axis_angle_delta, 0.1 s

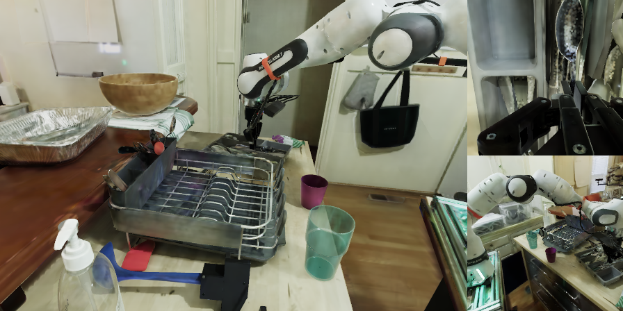R 701 -277 52, -4 -1 -100, 5 100 -1, 7. Camera 385 621 465, 37 -82 -44, -91 -42 3

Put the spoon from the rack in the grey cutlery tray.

position: 1.5 -0.2 -0.6; rotation: 0.17 -0.72 0.67 2.9; gripper: 2.2
